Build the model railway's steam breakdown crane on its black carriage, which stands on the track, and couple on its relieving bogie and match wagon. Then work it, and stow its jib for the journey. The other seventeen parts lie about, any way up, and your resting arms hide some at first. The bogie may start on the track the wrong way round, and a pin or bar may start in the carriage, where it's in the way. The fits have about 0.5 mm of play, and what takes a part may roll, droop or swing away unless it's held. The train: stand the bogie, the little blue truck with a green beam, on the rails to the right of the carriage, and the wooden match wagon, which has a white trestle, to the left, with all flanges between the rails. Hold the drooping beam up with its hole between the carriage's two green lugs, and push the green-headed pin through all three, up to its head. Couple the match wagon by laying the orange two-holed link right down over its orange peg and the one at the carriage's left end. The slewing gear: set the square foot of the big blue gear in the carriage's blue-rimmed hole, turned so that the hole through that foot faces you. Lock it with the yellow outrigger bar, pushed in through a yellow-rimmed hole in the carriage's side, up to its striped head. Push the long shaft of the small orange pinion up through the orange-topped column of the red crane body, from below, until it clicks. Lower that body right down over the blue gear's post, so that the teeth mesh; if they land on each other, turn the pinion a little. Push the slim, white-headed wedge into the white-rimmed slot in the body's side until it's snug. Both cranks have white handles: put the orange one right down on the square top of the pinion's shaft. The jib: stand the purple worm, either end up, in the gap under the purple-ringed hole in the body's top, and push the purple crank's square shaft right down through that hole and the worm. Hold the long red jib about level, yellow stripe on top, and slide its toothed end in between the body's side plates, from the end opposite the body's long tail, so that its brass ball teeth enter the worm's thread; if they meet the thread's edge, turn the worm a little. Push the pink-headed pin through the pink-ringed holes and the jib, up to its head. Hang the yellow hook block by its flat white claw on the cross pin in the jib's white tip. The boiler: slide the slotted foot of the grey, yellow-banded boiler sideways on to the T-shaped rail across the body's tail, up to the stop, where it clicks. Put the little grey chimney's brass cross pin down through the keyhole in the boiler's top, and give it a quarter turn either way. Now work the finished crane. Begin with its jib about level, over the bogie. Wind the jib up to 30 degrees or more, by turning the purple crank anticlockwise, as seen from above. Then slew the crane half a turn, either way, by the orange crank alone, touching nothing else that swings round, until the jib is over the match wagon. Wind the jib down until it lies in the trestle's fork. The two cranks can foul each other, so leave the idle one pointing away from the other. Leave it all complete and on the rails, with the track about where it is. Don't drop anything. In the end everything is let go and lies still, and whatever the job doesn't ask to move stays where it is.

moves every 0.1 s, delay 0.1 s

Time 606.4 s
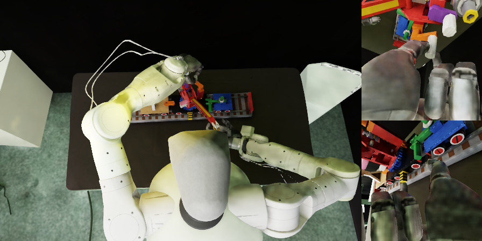C571 R535798347467523592594509531056e628736276 L512766388516599494533501595014e442689311

L511500501
L512500499
L511500499
L508501499
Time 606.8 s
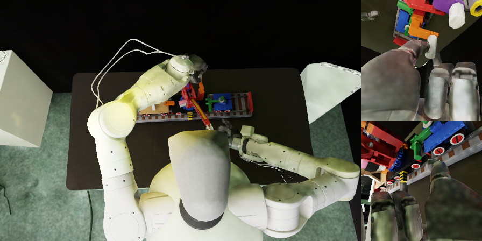C571 R535798347467523592594509531056e628736276 L516766388516598494533501594014e446690311

L507501498
L507500497
L507500496
L506500496
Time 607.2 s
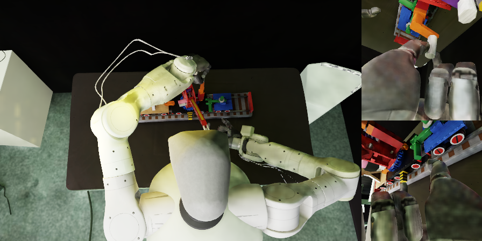C571 R535798347467523592594509531056e628736276 L519766387516598494533501594014e447690312

L505500497
L505500498e498505501
L504500499e497506501
L501501498
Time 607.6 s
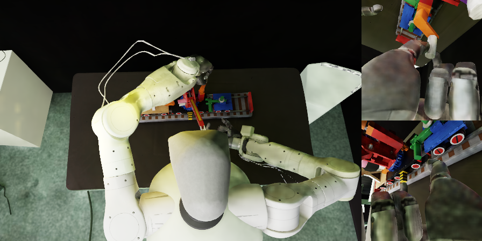C571 R535798347467523592594509531056e628736276 L522766386516598494533501594014e448691312

L501500497
L502500498
L502500498
L503500498
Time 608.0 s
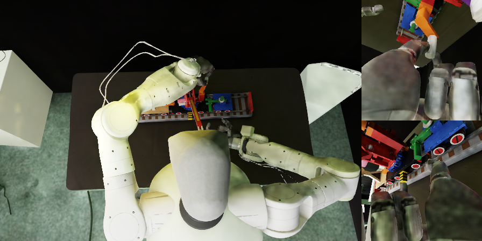C571 R535798347467523592594509531056e628736276 L522766385516598494533501594014e447691312

L503500498
L502500497
L502500497
L502500498
